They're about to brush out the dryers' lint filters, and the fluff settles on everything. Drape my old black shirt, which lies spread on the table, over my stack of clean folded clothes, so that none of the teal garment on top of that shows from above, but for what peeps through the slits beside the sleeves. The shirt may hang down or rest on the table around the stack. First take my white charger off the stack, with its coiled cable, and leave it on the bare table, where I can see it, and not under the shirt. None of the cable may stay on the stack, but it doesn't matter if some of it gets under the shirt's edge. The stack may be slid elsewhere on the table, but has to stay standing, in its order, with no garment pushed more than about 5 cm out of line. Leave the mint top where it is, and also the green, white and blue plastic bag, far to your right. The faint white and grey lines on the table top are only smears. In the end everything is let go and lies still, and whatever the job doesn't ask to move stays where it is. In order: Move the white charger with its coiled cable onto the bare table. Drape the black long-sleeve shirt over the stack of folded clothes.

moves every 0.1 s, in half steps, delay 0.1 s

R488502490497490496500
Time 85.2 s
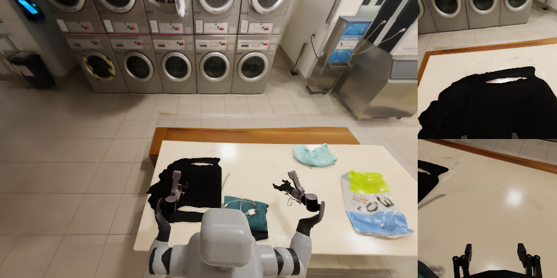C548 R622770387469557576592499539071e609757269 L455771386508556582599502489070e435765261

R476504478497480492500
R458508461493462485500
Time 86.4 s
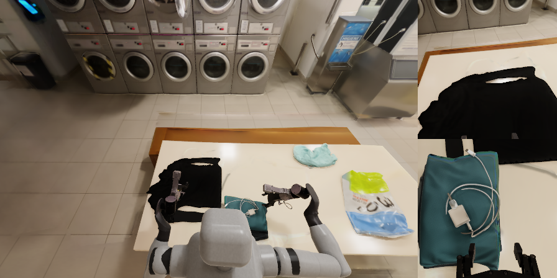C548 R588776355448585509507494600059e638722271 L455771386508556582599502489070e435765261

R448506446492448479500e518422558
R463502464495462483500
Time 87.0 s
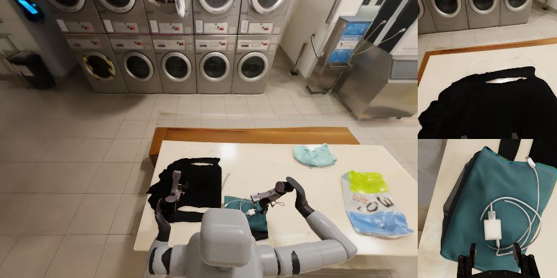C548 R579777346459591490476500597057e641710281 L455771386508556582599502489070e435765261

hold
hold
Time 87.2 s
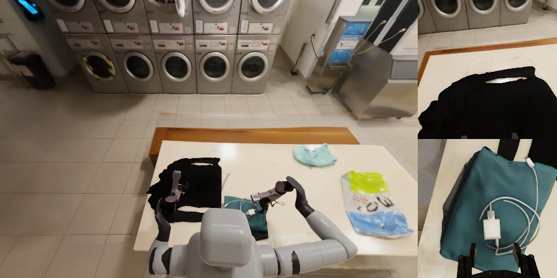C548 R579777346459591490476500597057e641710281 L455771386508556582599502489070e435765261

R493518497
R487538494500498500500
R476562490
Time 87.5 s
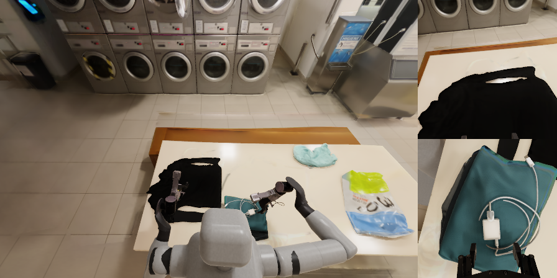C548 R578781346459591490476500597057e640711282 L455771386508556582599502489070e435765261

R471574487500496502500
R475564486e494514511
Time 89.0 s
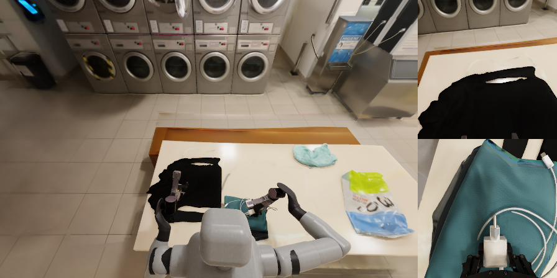C548 R573793344459590489474500597033e639714284 L455771386508556582599502489070e435765261

R523430516502502500490
R532408523502506500490
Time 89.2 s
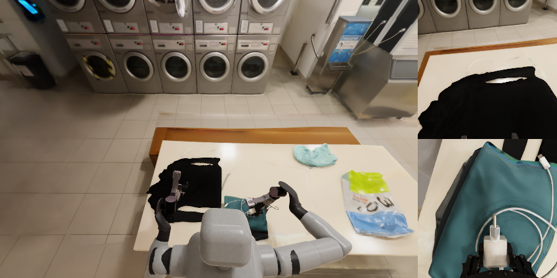C548 R575787345459590488474501597033e640712283 L455771386508556582599502489070e435765261

R567418543502524500490
R595438556502540500490
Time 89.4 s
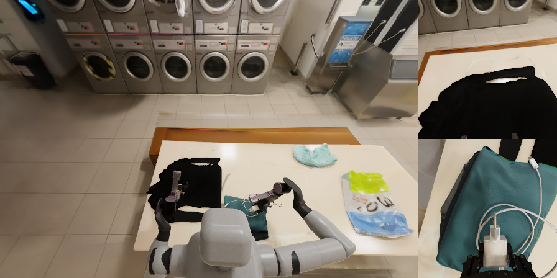C548 R580778348457590491480500598033e641709282 L455771386508556582599502489070e435765261

R619466562502552498490
R623480561502556498490
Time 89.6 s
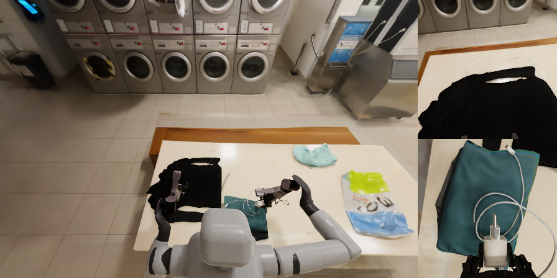C548 R591774355457590499498500600033e642705279 L455771386508556582599502489070e435765261

R626492557500558498490
R626498555500556498490
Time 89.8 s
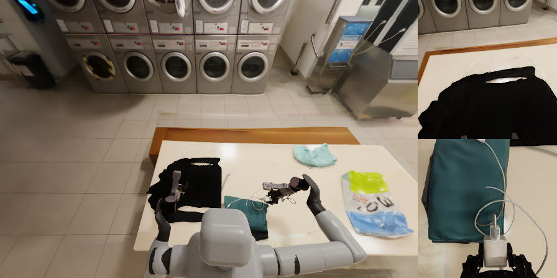C548 R604773361458590508519500598033e642703277 L455771386508556582599502489070e435765261

R627506548500556498490
R628510544500556500490
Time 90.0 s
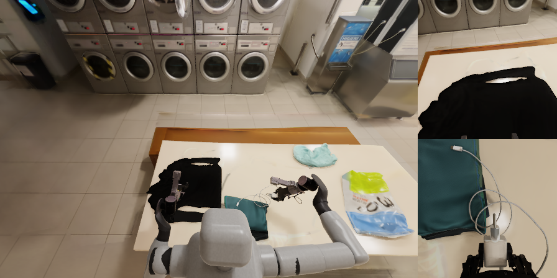C548 R616773366461590516538500593033e643702276 L455771386508556582599502489070e435765261

R631518538500554500490
R632526533500552500490
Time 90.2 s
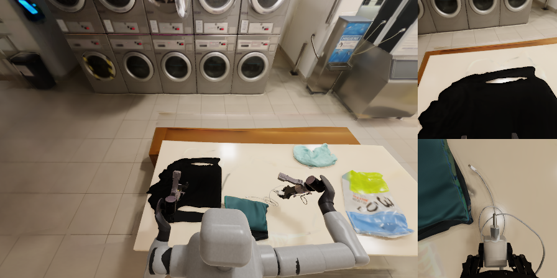C548 R630775370464590524555500584033e643703277 L455771386508556582599502489070e435765261

R628536524498550500490
R627544516500550500490
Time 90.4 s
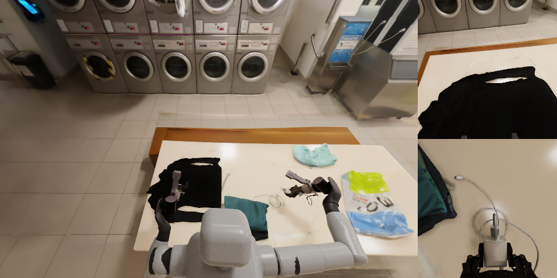C548 R643778373469591529569500573033e642704278 L455771386508556582599502489070e435765261

R617556497500546500490
R612568478498544500490
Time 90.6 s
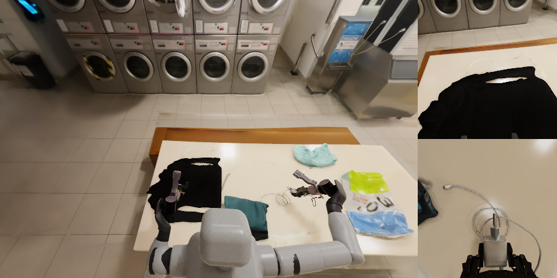C548 R655783374474590535580500560033e642706279 L455771386508556582599502489070e435765261

R586584448498534500490
R566594425498526498490
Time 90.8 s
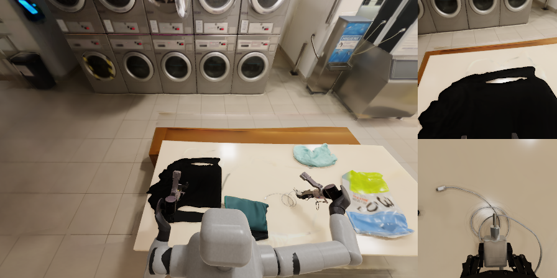C548 R664790371478589539587500549033e642707278 L455771386508556582599502489070e435765261

R550598404493518497490
R541594401496514499490
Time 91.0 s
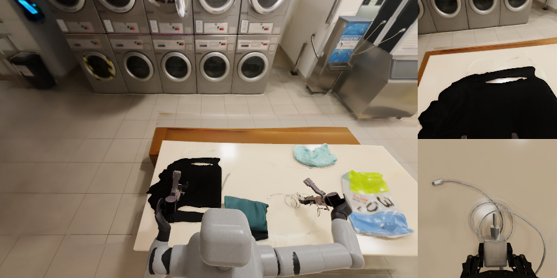C548 R669799363481590540590500543033e642707275 L455771386508556582599502489070e435765261

R534586405496510499490
R530580409493506497490
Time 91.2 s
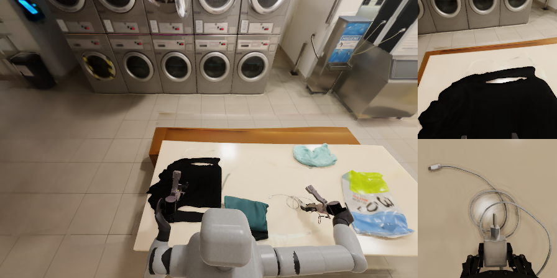C548 R672808354482590541592500540033e642706273 L455771386508556582599502489070e435765261

R522562431
R513550449
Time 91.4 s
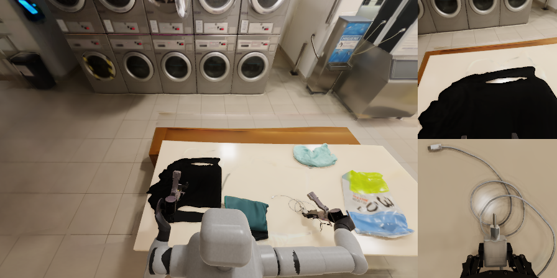C548 R674814347483590539592500539033e642707273 L455771386508556582599502489070e435765261

R507538470
R506532479
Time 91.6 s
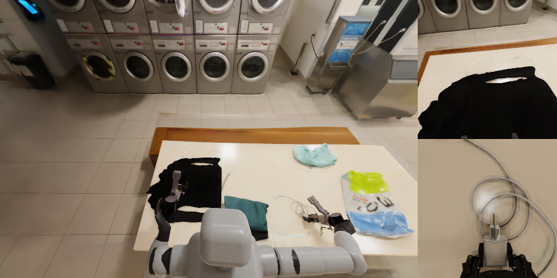C548 R675818344483591539592500539033e642709273 L455771386508556582599502489070e435765261

R504518489
R503506493
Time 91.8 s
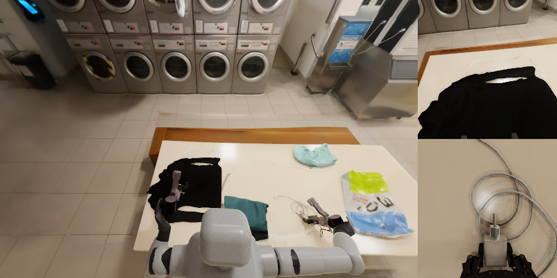C548 R675820343484591539592500539033e642710273 L455771386508556582599502489070e435765261

R502500498500500500514
R502500498500500500511
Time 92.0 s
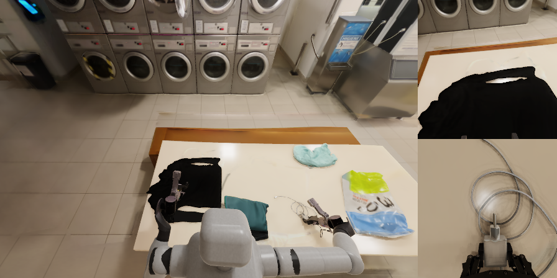C548 R675820343484591539592500539034e642711273 L455771386508556582599502489070e435765261

R502502498500500500508
hold
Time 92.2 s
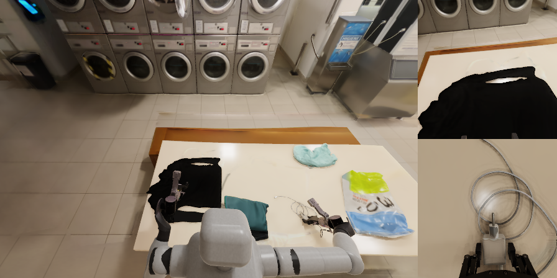C548 R675820343484591539592500539041e642711273 L455771386508556582599502489070e435765261

hold
hold
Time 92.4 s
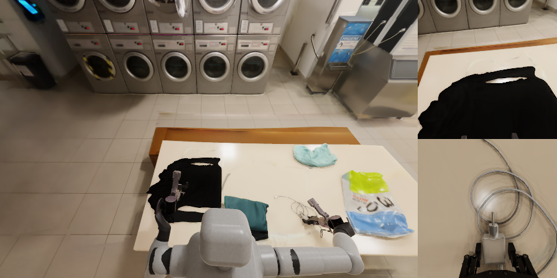C548 R675820343484591539592500539041e642710272 L455771386508556582599502489070e435765261

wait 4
R503482491 L494504501
R505464485 L486506502498500500500
R508432476 L476512504494498501500
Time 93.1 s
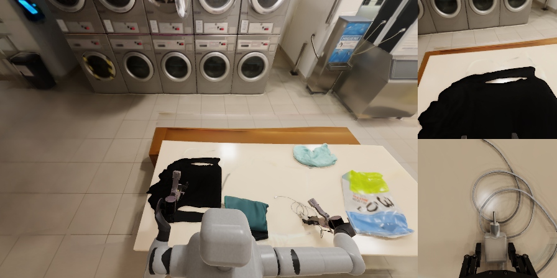C548 R675817342483590540592500538041e643706271 L454772386508556582599502489070e434765261

R501414471500500500500 L471514507494498501500
R459416499498504502500 L463516511494498499500e470488514
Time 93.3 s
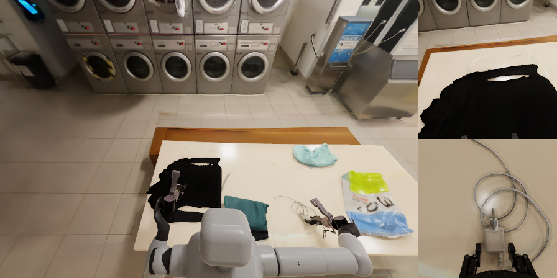C548 R675808340483590541593500538041e643697270 L451773387508558581599502489070e433764262

R416430531499508504500 L457518510492496499500e464486515
R382440558501508508500 L445520512490496502500
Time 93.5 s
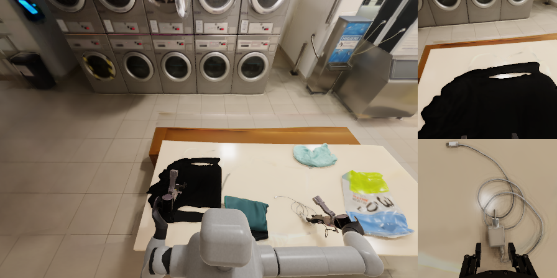C548 R668801343483590541594502534041e643688269 L447775388508561579600500490070e430763263

R380444568501510508500 L441524513488496502500
R375446575504510509505 L436526516488496502495
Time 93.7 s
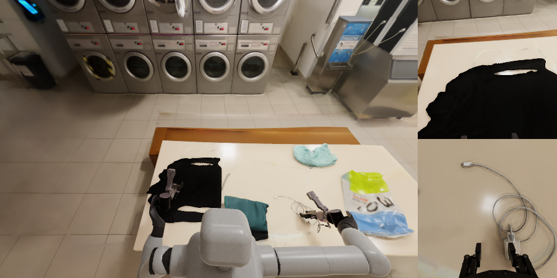C548 R657796349483590541595504530041e642683269 L442778389506564576600501491070e427762265

R376446577506508509505 L438528515488496500495
R375450575506508509500 L436528516488494502495
